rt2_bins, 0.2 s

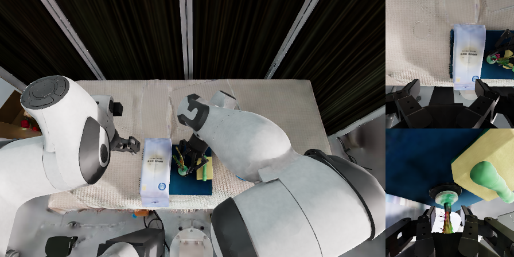R 358 43 60, -60 41 -69, -64 -76 11, 40. L 340 232 287, 0 -1 -100, 7 -100 1, 85. Camera 185 6 879, 38 2 -93, 6 -100 1

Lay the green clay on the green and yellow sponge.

0 142 119 140 128 128 129 15 128 128 128 128 128 128 0
